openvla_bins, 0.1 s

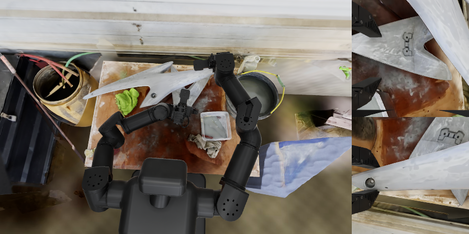R 231 -268 1234, 12 5 99, -8 -100 6, 46. L 66 -51 1270, 14 -11 98, 97 23 -11, 88. Camera 1273, 1 -29 -96

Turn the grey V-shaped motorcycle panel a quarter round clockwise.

128 128 128 128 128 128 23 126 130 128 125 125 128 255
